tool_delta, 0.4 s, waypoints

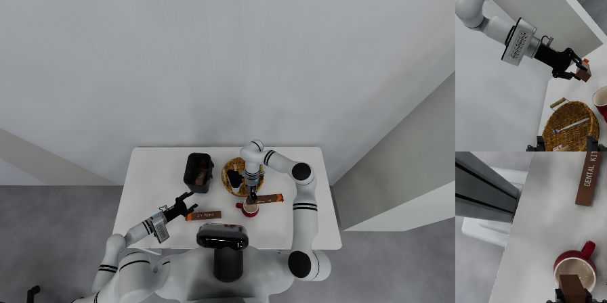R 87 1060 333, 2 96 -27, -30 27 91, 24. L -175 982 305, 73 30 62, 23 74 -63, 57. Camera 1269, -2 87 49, 100 2 0

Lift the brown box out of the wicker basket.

R556494474504505527489 L521522508501505528500
